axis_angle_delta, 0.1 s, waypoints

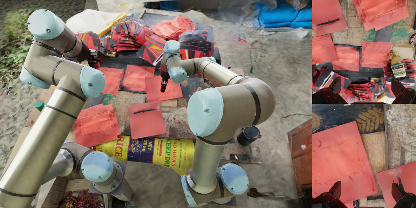R 525 32 130, 5 9 -99, -100 9 -4, 88. L 377 350 435, 51 2 -86, -3 100 0, 88. Camera -170 34 955, 56 3 -83, 8 -100 2

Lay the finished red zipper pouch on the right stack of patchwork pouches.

right position: -4.9 10.2 -8.7; rotation: -0.25 0.09 0.96 18.4
